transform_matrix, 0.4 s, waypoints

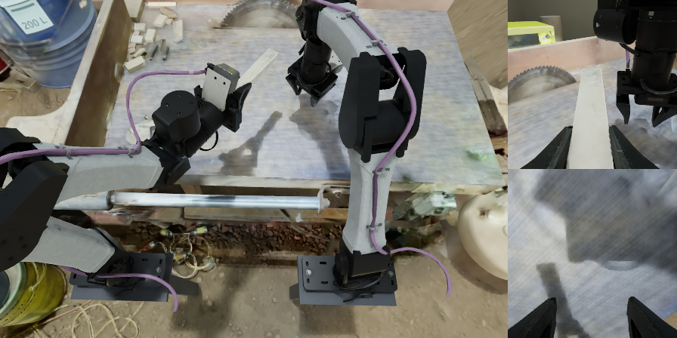R 425 -173 108, -1 -1 -100, -68 -73 1, 48. L 355 -11 232, 82 -57 -7, -57 -82 -1, 23. Camera -63 -41 726, 41 0 -91, 2 -100 0
right matrix: 0.732 -0.682 -0.006 0.425 -0.682 -0.732 -0.014 -0.173 0.005 0.014 -1.000 0.108; gripper: 0.048
left matrix: 0.056 -0.569 0.821 0.355 -0.048 -0.823 -0.567 -0.011 0.997 -0.008 -0.074 0.232; gripper: 0.023

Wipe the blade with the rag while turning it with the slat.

right matrix: 0.769 -0.625 0.135 0.419 -0.627 -0.778 -0.035 -0.138 0.127 -0.058 -0.990 0.123; gripper: 0.055
left matrix: 0.090 -0.486 0.869 0.378 -0.058 -0.874 -0.482 0.027 0.994 -0.007 -0.106 0.266; gripper: 0.000
